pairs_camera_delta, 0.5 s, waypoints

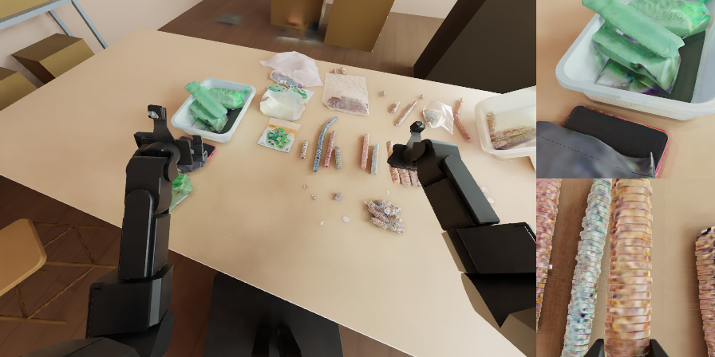R 432 -60 614, 9 3 100, 98 20 -10, 22. L -242 -112 487, -9 -58 81, 99 3 13, 99. Base. Camera 562, 0 -50 -86

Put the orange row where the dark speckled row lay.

R: position x=+20 y=+16 z=+0 rotation rx=+0.6 ry=-0.3 rz=-0.3 grip=-11 | L: position x=+0 y=+0 z=+0 rotation rx=+0.0 ry=+0.0 rz=+0.0 | base forward=+0 left=+0 turn_left=+0.0
